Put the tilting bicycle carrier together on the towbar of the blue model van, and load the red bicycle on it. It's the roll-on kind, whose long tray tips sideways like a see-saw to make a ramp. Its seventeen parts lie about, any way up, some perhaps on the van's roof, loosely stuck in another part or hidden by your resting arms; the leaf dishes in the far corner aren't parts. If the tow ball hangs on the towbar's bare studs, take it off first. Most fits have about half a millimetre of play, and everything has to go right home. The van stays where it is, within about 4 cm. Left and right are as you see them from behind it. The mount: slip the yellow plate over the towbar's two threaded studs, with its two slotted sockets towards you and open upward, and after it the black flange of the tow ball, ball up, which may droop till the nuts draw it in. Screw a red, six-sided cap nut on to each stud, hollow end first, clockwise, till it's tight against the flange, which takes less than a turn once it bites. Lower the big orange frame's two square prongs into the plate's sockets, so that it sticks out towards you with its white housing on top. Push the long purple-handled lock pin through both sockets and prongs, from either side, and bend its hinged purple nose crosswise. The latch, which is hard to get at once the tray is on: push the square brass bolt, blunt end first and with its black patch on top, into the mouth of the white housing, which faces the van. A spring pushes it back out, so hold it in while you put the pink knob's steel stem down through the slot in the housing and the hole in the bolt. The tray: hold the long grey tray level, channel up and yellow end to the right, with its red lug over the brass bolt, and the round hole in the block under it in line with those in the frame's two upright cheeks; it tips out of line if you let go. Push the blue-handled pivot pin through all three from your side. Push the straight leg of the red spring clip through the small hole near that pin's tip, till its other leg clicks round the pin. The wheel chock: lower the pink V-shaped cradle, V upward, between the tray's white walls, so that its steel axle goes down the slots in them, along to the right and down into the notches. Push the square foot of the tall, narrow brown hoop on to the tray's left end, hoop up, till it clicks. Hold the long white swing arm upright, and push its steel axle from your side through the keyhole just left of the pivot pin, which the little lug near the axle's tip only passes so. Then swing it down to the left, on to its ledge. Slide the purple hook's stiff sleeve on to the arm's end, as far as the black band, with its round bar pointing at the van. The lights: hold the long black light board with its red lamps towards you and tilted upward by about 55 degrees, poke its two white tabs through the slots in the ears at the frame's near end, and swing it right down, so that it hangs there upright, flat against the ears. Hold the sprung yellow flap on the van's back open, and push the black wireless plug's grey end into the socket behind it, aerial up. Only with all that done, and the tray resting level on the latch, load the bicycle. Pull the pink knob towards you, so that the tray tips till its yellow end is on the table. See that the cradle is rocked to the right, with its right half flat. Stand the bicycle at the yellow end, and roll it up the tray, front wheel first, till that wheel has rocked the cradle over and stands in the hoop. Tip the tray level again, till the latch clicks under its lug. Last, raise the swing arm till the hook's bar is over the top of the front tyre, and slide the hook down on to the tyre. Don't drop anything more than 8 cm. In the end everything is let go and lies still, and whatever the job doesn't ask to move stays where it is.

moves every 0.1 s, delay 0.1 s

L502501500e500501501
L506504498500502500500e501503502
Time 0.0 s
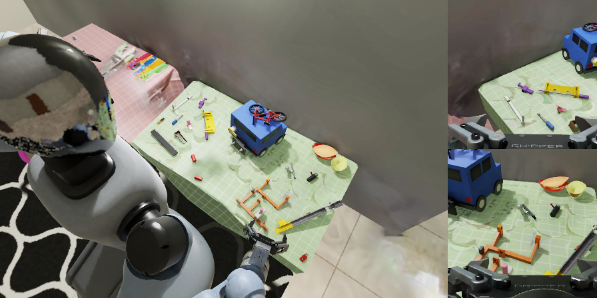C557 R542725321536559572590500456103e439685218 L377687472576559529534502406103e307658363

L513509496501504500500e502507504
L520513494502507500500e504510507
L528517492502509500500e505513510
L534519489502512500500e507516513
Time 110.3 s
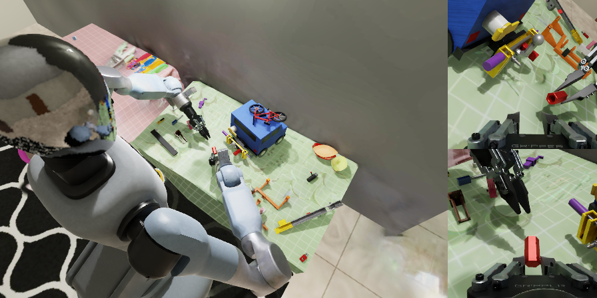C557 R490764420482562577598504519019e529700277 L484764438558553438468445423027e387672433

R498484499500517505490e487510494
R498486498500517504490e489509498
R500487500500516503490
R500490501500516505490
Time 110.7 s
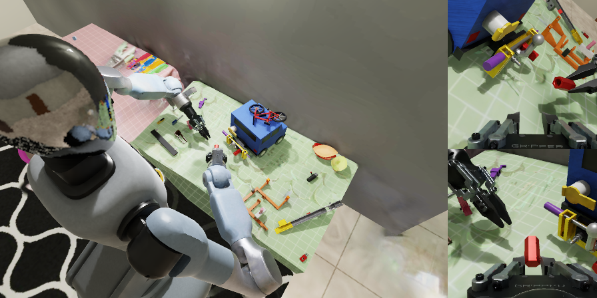C557 R491759419500562578599509493019e523706275 L484764438558553438468445423027e387672433

R505495504500518505490
R506502505499518505490e482513512
R503508504499517505490e484511515
R505510504499517503490
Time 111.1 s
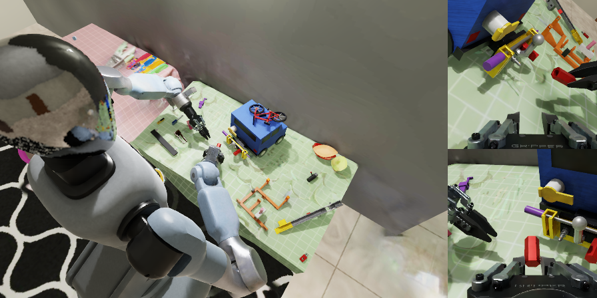C557 R495759421517563576593515467019e513712278 L484764438558553438468445423027e387672433

R501513503498517504490
R503513503499518504490
R504513503499518504490
R503515502498518504490e475509520
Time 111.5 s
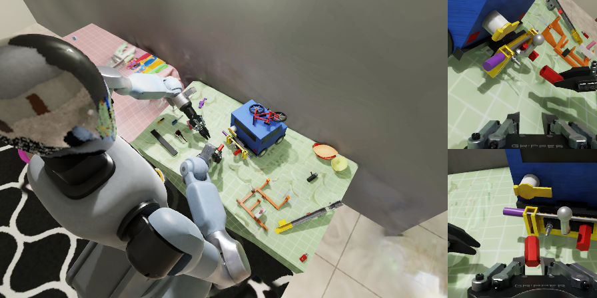C557 R496763422532565569580519444019e502718285 L484764438558553438468445423027e387672433

R503514502498518504490e478506523
R502514502499517504490
R503509504499510502490
R506506504499504500490
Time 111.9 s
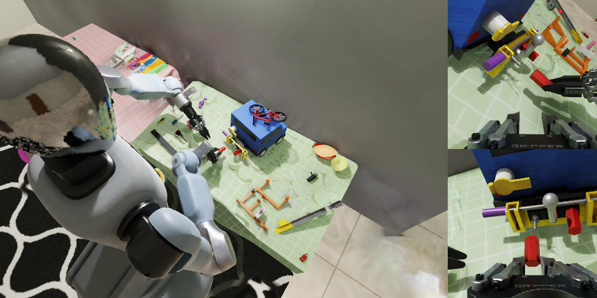C557 R497768424543568559565522427019e494720293 L484764438558553438468445423027e387672433

R509502505e512496509
R506500505e515494509
R506499504
R504501504
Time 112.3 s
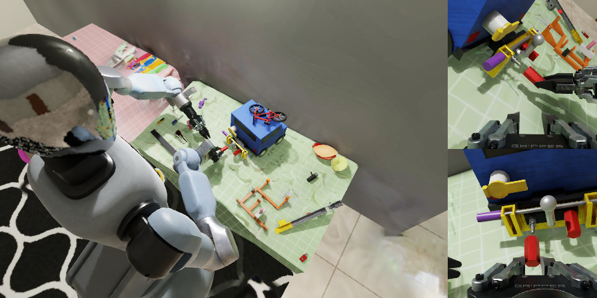C557 R500768425544568558564522426019e496719296 L484764438558553438468445423027e387672433

R505501504500501501490
R504501503
R502499502e509496505
Re509496504
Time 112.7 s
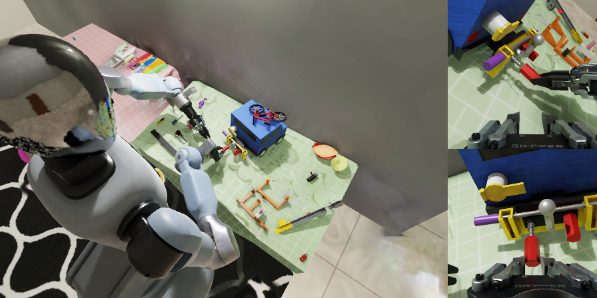C557 R501769426544569558562523425019e497719297 L484764438558553438468445423027e387672433

hold
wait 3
R502501501
R504501502499499500490
R506501503
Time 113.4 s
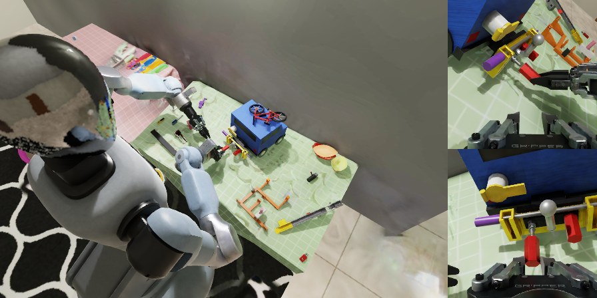C557 R501769426544569558563522426019e499718298 L484764438558553438468445423027e387672433

R508499503
R505500501e512494505
R505501501e514494505
R506500502
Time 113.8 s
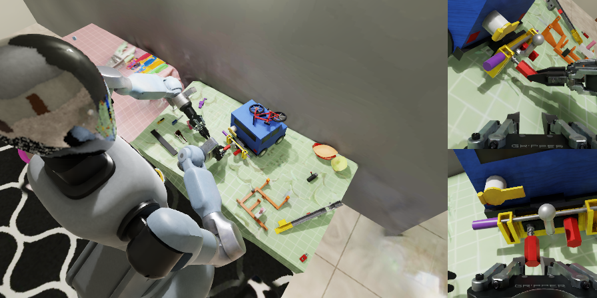C557 R503768427544569558563522426019e502717299 L484764438558553438468445423027e387672433

R504501502
R503500502
R502500502
R502500501e508495505
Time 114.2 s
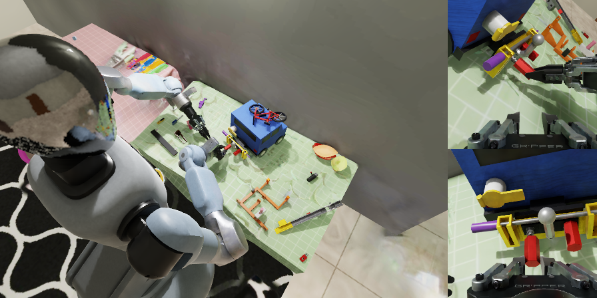C557 R504768428543569558564522426019e504716300 L484764438558553438468445423027e387672433

R502500501e510494505
R502500501
R502500501
R502500501
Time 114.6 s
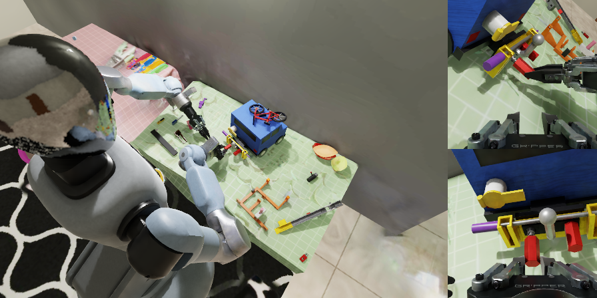C557 R504768428543569558564522426019e506715301 L484764438558553438468445423027e387672433

R502500502
R502500502e508495506
Re509494506
R500500501
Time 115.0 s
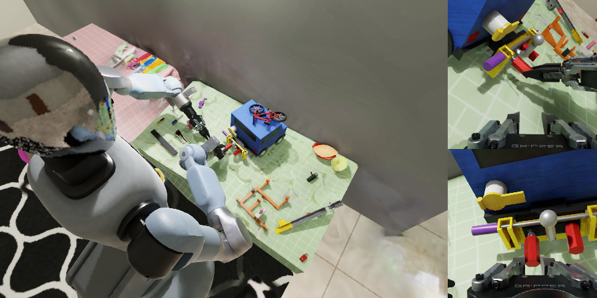C557 R505768429544569558563522426019e507714302 L484764438558553438468445423027e387672433

hold
hold
hold
hold
hold
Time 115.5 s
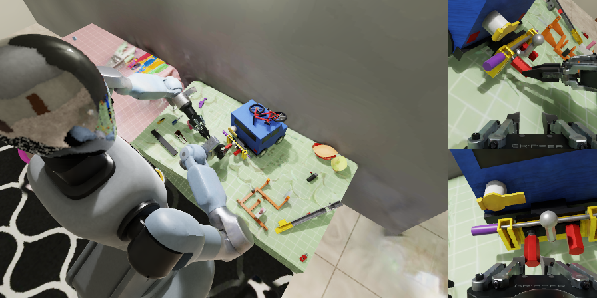C557 R505768429544569558563522426019e508713302 L484764438558553438468445423027e387672433

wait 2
R500500500
R501500501
R502500502
R503500502500500499490
hold
Re504497503
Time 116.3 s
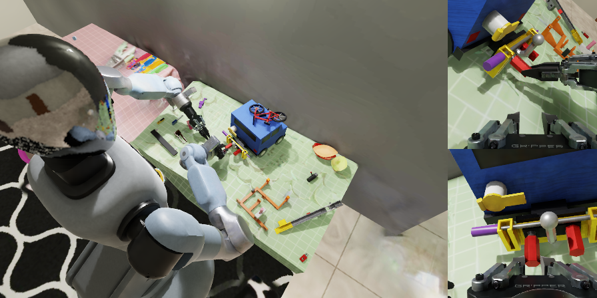C557 R505769429544569558564521426019e508713303 L484764438558553438468445423027e387672433

Re504497502
hold
hold
hold
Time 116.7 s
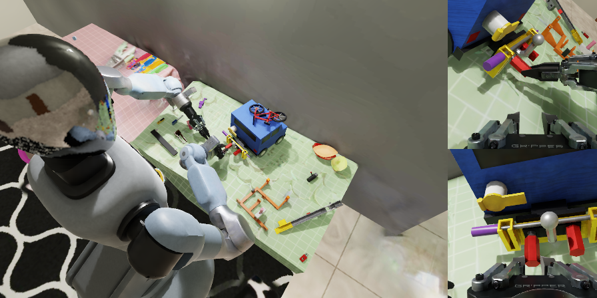C557 R505769429544569558563521426019e509713302 L484764438558553438468445423027e387672433

R501500501503500502490
R502500501506500504490
R502500501510500507490
R502499502512500510490
R503499501513500511490
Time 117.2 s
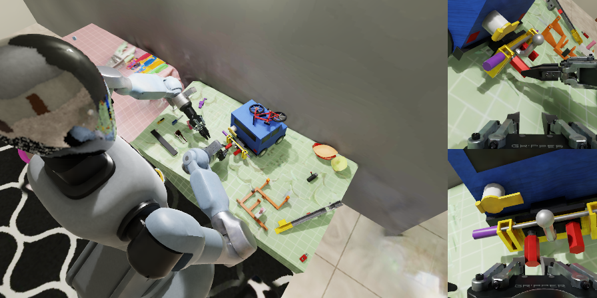C557 R505769430537565566561537430019e510713296 L484764438558553438468445423027e387672433

R503498501514501512490
R503498501514501512490
R503498501514501511490e503499477
R504499500514501511490e501499478
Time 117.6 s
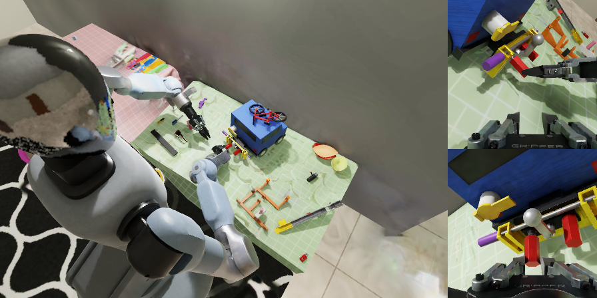C557 R504769430526556579552561440019e511714285 L484764438558553438468445423027e387672433

R504499500515501511490
R504499500515501511490
R504499500514501511490
R504499500513501512490
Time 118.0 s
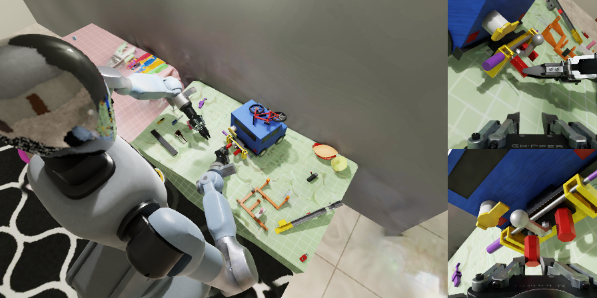C557 R504768430518541589540580455019e509715277 L484764438558553438468445423027e387672433

R505499500514501512490
R505500500514501511490
R505500500514501511490
R505500501513501511490
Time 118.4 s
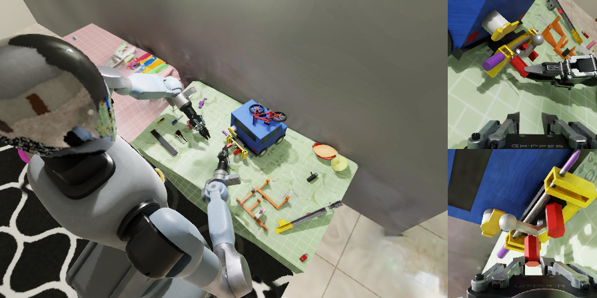C557 R504768430511524596524593473019e504716274 L484764438558553438468445423027e387672433

R505500501512502510490
R505500500510502508490
R505500500507501506490
R505501500503501503490
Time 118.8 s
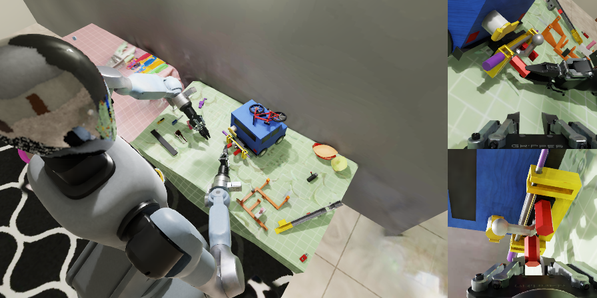C557 R504767430509511599512599488019e500718274 L484764438558553438468445423027e387672433

R505501500
R505500501
R504500501
R504500501
R505500500
R505500500
R504500501
R504500501
R505500500
R505500500
R504500501
R504500501
R505500503500501500514
R506500505499501500513
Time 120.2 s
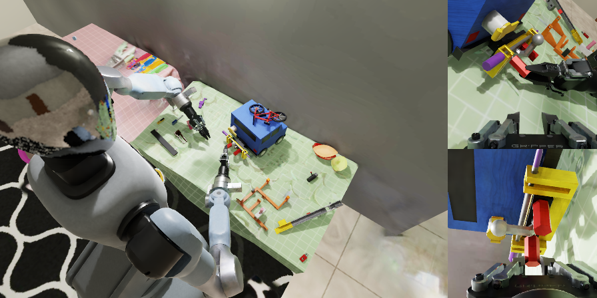C557 R505768431510511599511599488024e499718275 L484764438558553438468445423027e387672433

R506500505499501500511
R501499502497500498500
R500500500494500495500
R499496501491499492500
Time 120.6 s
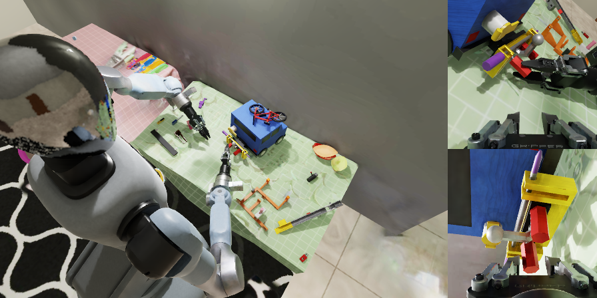C557 R507769431511516598515597482031e501718276 L484764438558553438468445423027e387672433

R497496501488499490500
R497495502488500489500
R496495502488499489500
R496495502488499489500
